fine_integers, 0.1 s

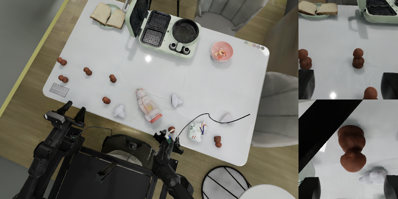R 209 -182 97, 59 -12 -79, 20 98 0, 55. L 179 287 201, 95 -2 -31, -2 -100 0, 56. Camera 177 -74 944, 20 7 -98, 34 -94 0
20858,-18191,9685,2475,24797,-903,5519,17919,28691,20108,25274,-287,18372,5562

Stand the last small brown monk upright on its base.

19220,-19569,12284,6334,24993,-677,5558,17924,28687,20111,25264,-270,18376,5628
